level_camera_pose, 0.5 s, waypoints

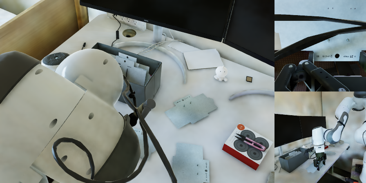R -210 854 556, -3 100 -5, 83 -1 -55, 79. Camera 915, 0 74 67, 100 0 0
R447714389497600495583499445079

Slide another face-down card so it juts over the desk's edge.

R429713400500600500578500437067
